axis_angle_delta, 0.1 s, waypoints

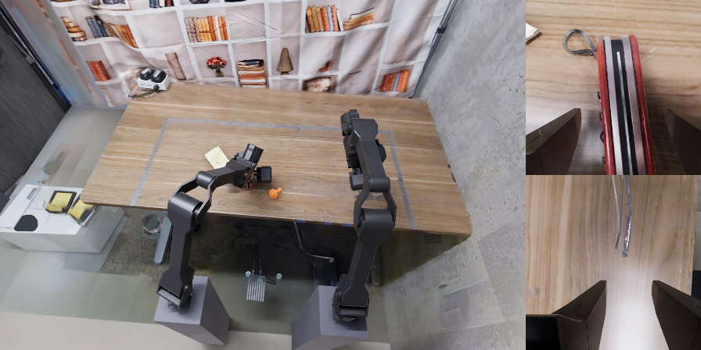R 400 -297 174, 9 -36 -93, -100 -6 -7, 30. L 462 86 27, 55 -1 -84, 6 -100 5, 56. Camera -168 -2 945, 57 3 -82, 7 -100 1

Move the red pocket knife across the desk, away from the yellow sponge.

right position: 0.0 0.0 0.0; rotation: -0.40 -0.24 -0.88 0.2; gripper: 3.0
left position: 0.1 0.0 -0.1; rotation: -0.59 -0.26 -0.76 0.1; gripper: 1.0
